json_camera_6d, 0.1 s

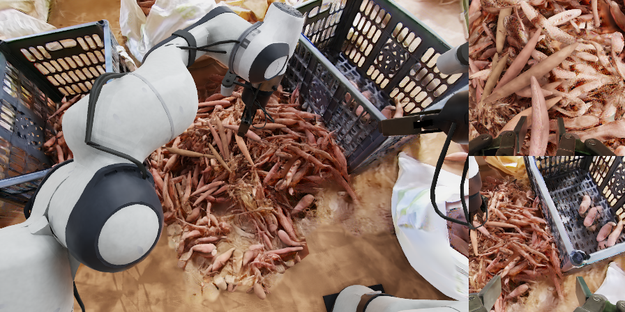R 314 -61 472, -8 -6 99, 98 -16 7, 88. L 27 -84 778, -23 59 77, 25 -73 63, 39. Camera 801, -3 -42 -91
{"right": {"position": [0.314, -0.061, 0.472], "rotation": [-0.160, -0.985, -0.071, 0.984, -0.165, 0.072], "gripper": 0.088}, "left": {"position": [0.027, -0.084, 0.778], "rotation": [-0.940, -0.340, -0.021, 0.250, -0.733, 0.633], "gripper": 0.039}}

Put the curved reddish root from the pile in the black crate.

{"right": {"position": [0.314, -0.061, 0.472], "rotation": [-0.160, -0.985, -0.071, 0.984, -0.165, 0.072], "gripper": 0.088}, "left": {"position": [0.026, -0.080, 0.790], "rotation": [-0.941, -0.338, -0.025, 0.247, -0.733, 0.633], "gripper": 0.039}}
